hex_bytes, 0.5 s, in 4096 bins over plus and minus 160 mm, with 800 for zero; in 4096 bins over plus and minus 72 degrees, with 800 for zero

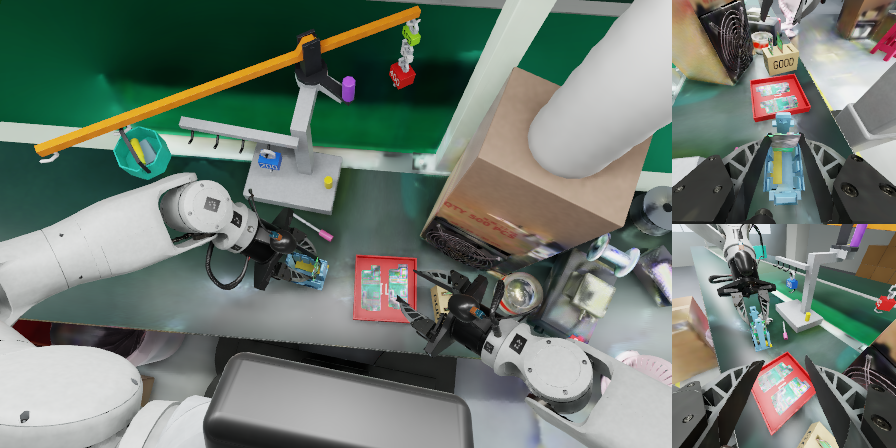R 125 750 107, -65 53 54, 64 0 77, 57. L -42 817 152, 67 70 -23, -29 -3 -96, 38. Camera 907, 0 96 28, 100 0 0

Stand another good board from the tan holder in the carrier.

6B58705C561A82D9014EA86480F7568008008005C5
